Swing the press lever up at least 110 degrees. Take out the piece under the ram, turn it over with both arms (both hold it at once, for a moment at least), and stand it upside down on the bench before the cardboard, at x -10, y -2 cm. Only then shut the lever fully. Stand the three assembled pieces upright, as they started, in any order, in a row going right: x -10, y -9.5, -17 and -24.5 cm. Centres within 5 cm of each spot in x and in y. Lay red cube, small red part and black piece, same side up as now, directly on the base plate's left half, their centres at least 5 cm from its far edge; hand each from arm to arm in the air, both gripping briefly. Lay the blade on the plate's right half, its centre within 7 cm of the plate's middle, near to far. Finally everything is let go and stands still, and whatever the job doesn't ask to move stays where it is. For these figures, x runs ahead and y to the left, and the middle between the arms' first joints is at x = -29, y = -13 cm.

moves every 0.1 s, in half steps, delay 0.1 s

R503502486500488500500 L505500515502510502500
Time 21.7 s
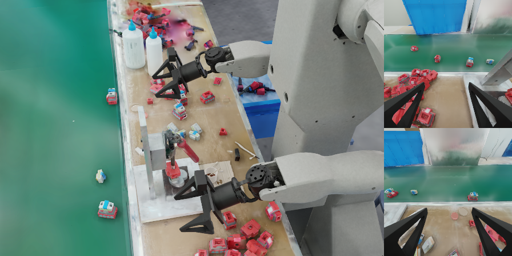C546 R470723514409537482482501598089e627712539 L494726395409539484483500598089e649711429

R505508473498478502500 L505492527501520506500
R507508463498468502495 L513494539501530506500
R510512461500464502495 L517496546501534506500
R510512459500462502494 L517496548501536506494
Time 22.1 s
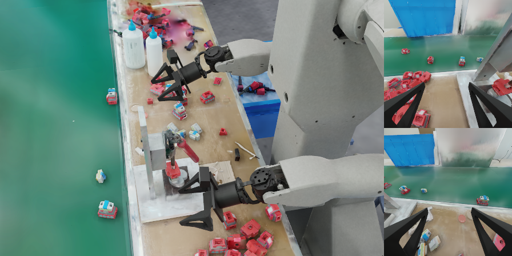C546 R472722507413535466465503594086e626711546 L495725401407536498497498600089e652710423

R508512461500462502500 L517496550501536506494
R506510458499462504495 L515494548500536508495
R504508460499462504500 L517496548502536509500
R504508460499462504495 L519500549503536507500
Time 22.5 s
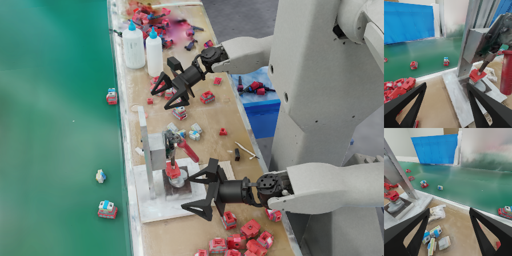C546 R475724497425533442440504580079e620711559 L499724412408531523523497597082e657707412

R502508460499464504500 L517498548501536506500
R501508462499464504495 L515496548500536508495
R502506460499462504500 L515496546500536508495
R501506462499464504495 L515496546502536509500
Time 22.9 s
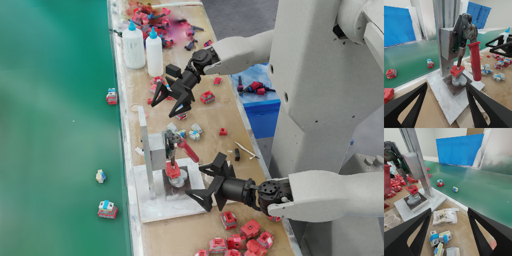C546 R477726487444530423420505560072e610711568 L503725422415526546547496588077e658704402

R499506463499464504500 L512492545502536509500
R501506462499464504495 L512492545500536508496
R499506461499464504500 L511492547500536510500
R497504463497464504495 L509492536500530508500
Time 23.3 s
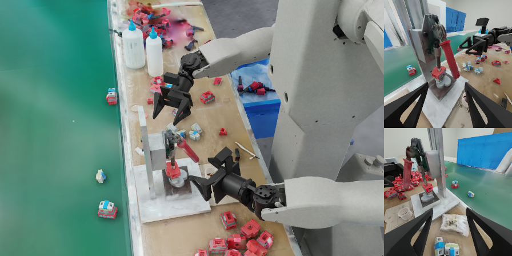C546 R480727477466528410407504536065e597711573 L508726433429521567568497573073e655704393

R497504463497464504500 L505494527501524506500
R495504462499464506494 L499492514501514504500
R496504460497464506500 L496492501
R494504458497464504495 L496492499
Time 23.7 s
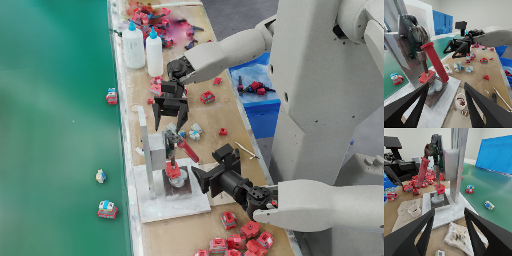C546 R483729468492525403400503509058e582712574 L509725438438518576577498564072e651704388

R494504458497464504500 L498494500
R494504456499474506500 L498494500
R492506460499484504500 L498494500
R497506463498488502500 L496494499
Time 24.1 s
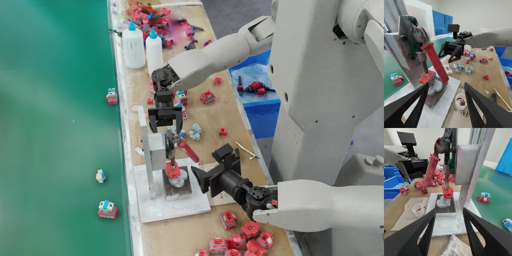C546 R483730459514524404401501486054e569713570 L509725438438518576577499563072e651704388

R505508466498490500500 L498496500
R498508477500494502500
R499508484
R494504487
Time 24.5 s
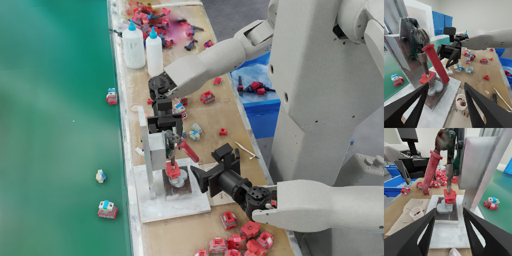C546 R485732453520523405402500479054e565714566 L509725438438518576578499563072e650704388

R497504485
R501508484
R499506484
R499506485
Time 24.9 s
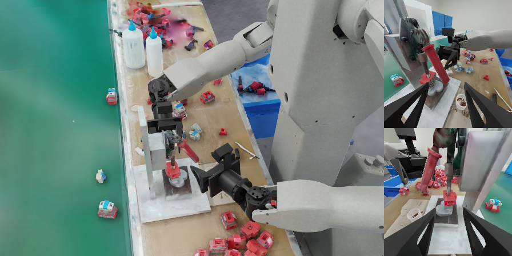C546 R485733451521523405402500479054e564714564 L509725438438518577578499563072e650704388

R496504491
R497502495
R496502499
R496502499
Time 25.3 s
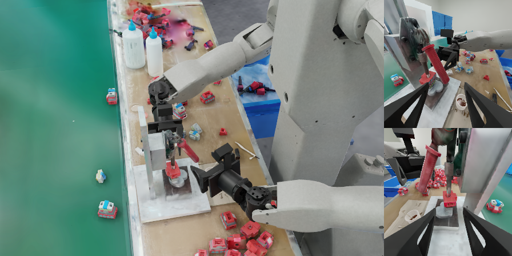C546 R486733449521523405402500479054e564715563 L509725438438518577578499563072e650704388

R496502499
R496500499
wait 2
L489502512
L480504527
L465504544
L453504552
L465500534
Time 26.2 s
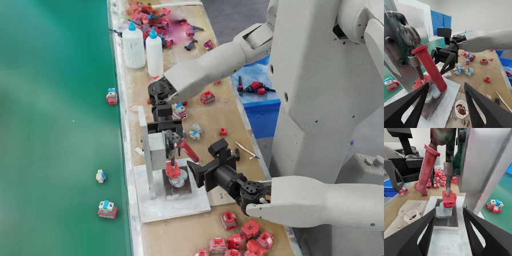C546 R485733449520523405402500479054e564715562 L505726445439518577578499562072e646707390

L473498521
L478502518
L505498517
L533484519
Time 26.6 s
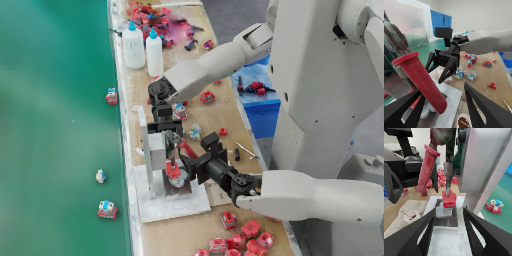C546 R485733449520523405402500479054e564715562 L501726450439518577578499562072e643710393

L552466516
L567460523
L555466521
R501504486500498500500 L549458522
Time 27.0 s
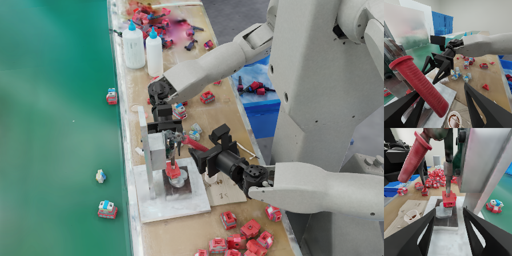C546 R485733449520523405402500479054e564715562 L508720451436518575576500565072e650706393

R503508472 L547448521
R506506471498496498500 L543448521
R508504467 L535442519
R507506465 L529432518
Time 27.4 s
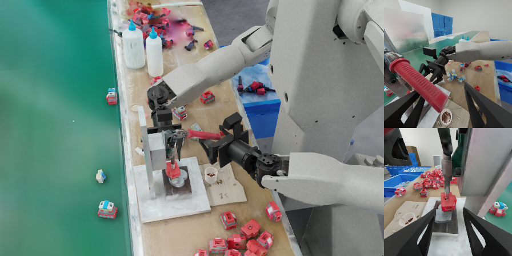C546 R486735445522523405403500478054e563716559 L514712452436519575576500565072e656703392

R508506469 L523434517
R508504471 L513430515
R505506474 L506426511
R504506478 L504428511
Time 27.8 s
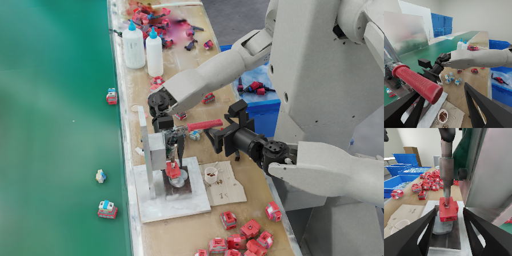C546 R487736439522522405403500477054e563717555 L517702453437520575576498565072e657702391

R504502489500500500494 L492426509501504504500
R503502496500500500494 L481424504
R502502502500500500489 L479428504503502507500
R500502502500500500489 L475438501503502507500
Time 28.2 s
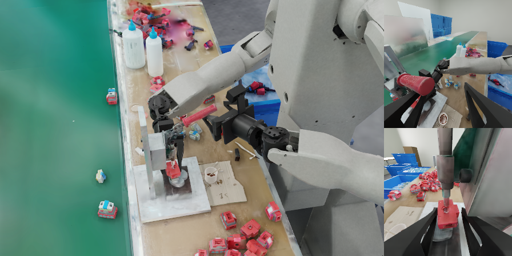C546 R487736436522522405403500477046e563717554 L515690453438521575577498564072e652704390

R502502502500500500489 L474450499
R502502500502500500489 L470452498
R502502502502500498494 L474458497501500506500
R500502502500500498494 L482466499
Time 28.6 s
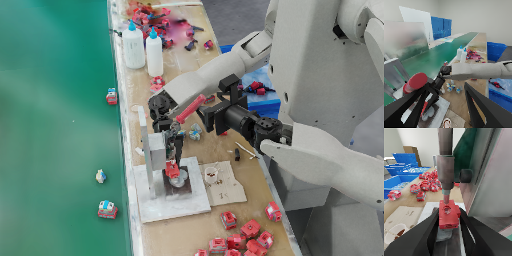C546 R487736436522522405403500477037e563717554 L510683453438520576577498563072e644708389

R500502500500500500494 L486474499
R500500500500500500505 L485476501
L486478499
L486480499
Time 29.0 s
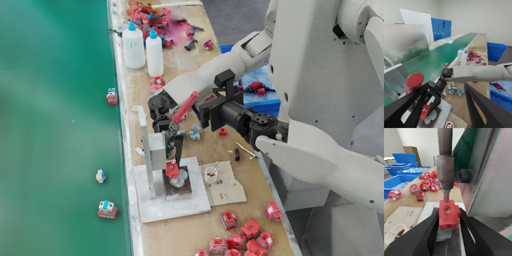C546 R487736436522522405403500477037e563717554 L508679453438520576578499563072e639710389

L486484499
L484484497
L488488498
L492492498
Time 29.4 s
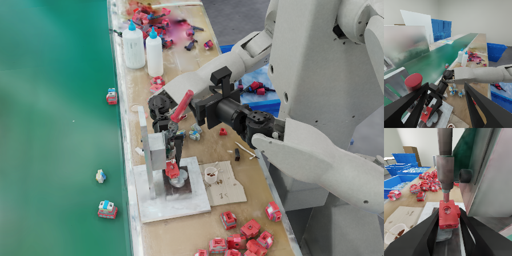C546 R487736436522522405403500477037e563717554 L505677452438519576578499563072e636711389

L496494499
L498494500
L498496502
L498496502
L498496500
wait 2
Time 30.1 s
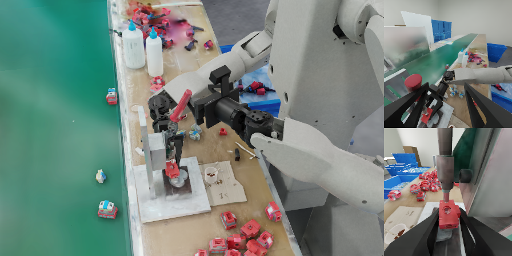C546 R487736436522522405403500477037e563717554 L505677452438519577578499563072e636711389

hold
R502494519 L513494484
R505486536 L527490467
R509484559501500496500 L535498458497500507500
R514492574502502492500 L539516467492504511500
R517498571502504490500 L536520472492506509500
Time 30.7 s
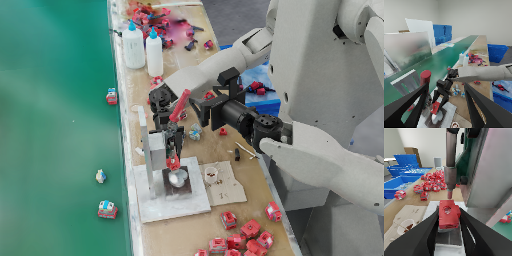C546 R488733443522521405403501478037e565716558 L508673446437515576577504563072e640708386

R525494552498508479500 L528526483489510516495
R530488534496510469500 L522532494485512526495
R533484521495512462500 L517540495484512529500
R530484512495512462500 L515544495484510528500
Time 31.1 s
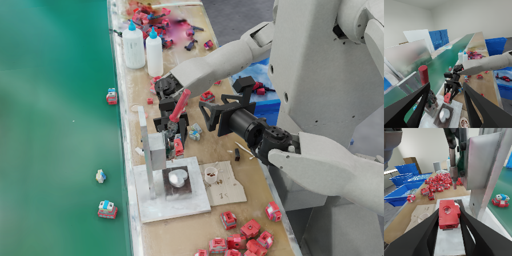C546 R491731454519517403403517484037e572715565 L513675443440510580579524556067e648703382

R531484506495512464500 L515542497484510528500
R528482503495512464500 L515540499484512528500
R530480504493512464500 L515540499484512528500
R529480506493514464500 L513540496484512528500
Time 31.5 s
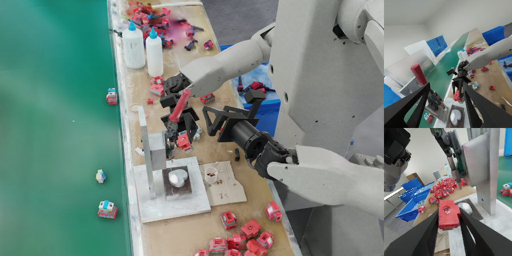C546 R496727456514509401409541491037e582715565 L516681443445505583575548546067e651700380

R529480506493514462500 L515538497484512528494
R532482504493512462500 L513538496484510529494
R530480504493512464500 L515538497484510529500
R528480503493512464500 L513538498486510528500
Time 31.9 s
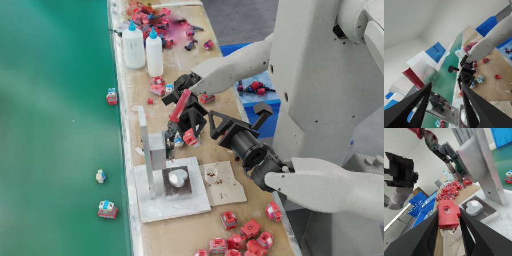C546 R501724457506503400423564497037e594716562 L519687443452503587564569533061e652700379

R528480503493512464500 L513538496486510528500
R528480503493512464500 L513536498486510530500
R530478504493514464500e565490482 L511534496486510530496
R530478504493514462500e561486490 L509532496486510530500e495504503
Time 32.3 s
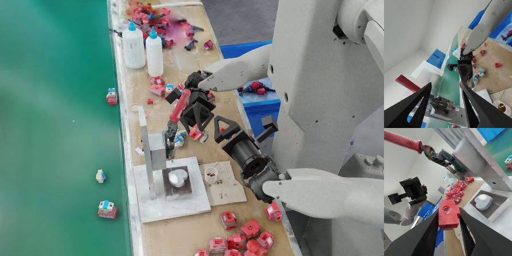C546 R505720459496499400442581501037e606715557 L522694443459502591549585520060e652700381

R531480508495510464500 L509532498486510530500e496502499
R527480509495512464500 L511534496484512529500
R526476503491514464500 L511534496484510529500
R531474500489514463500e555478499 L518542493479514533500e464420348
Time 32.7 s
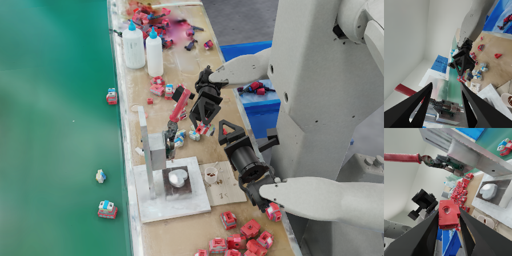C546 R509716461486498401465594503037e618713552 L524698444464500593530595512057e651700379

R531480506493512464500e546474527 L520546492476516538495e458424361
R528482514497510465500 L520548492475518542495e459438388
R522484510498510471500 L518548503476518540500e462462425
R518482503494508478500e530482512 L512542513479516533500e464480454
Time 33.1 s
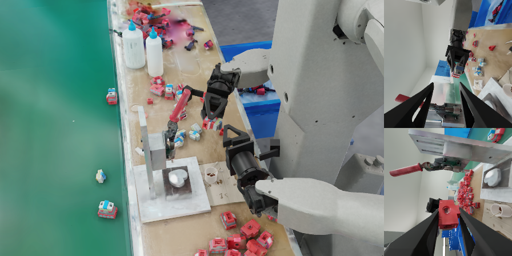C546 R514713462477500403491600502037e628709552 L526703444471504596510599499052e646691362

R514484501495506485500e513484535 L501530516485510524500
R509496504501502494500 L495512515494502511500
R503500507 L491504513e472480464
Re476494561 L493504513e465470450
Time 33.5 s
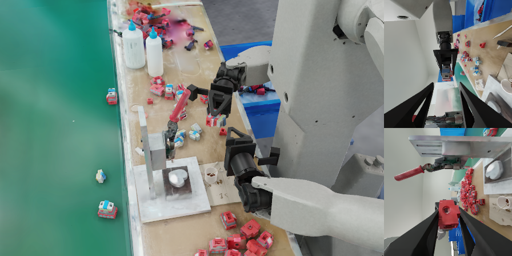C546 R516710462474500404500600500037e631706555 L527708448475507597496600492052e641690357

Re467492577 L497508507e463468448
R504502503e462490582 L489502502
R497500506 L491500506
R496494499 L495502505e474478468
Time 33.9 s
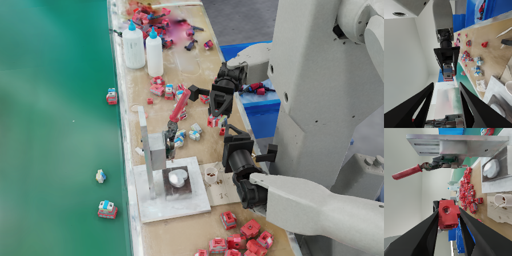C546 R517712463474501404500600501037e628705565 L526708450476508597496599491052e635686350

R501496496e472492551 L499506504e476476467
Re471492553 L498504489
R501504504 L492500488
R495504505
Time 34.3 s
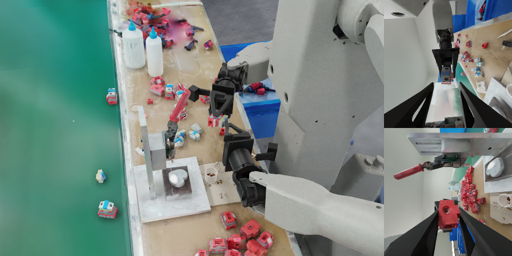C546 R517711462474500404500600500037e625704569 L526709451476508597496600491052e633684347

R501500496 L502504500
R503500496
hold
hold
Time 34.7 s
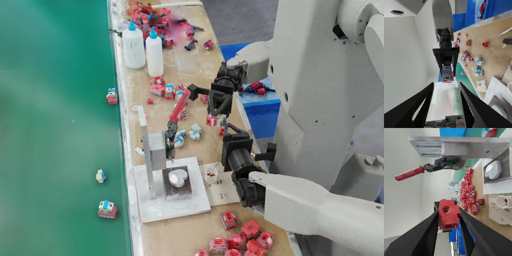C546 R516711463473500404500600500037e624704570 L526708451475508597496599491052e632684347

hold
hold
hold
L495502513
L492500529
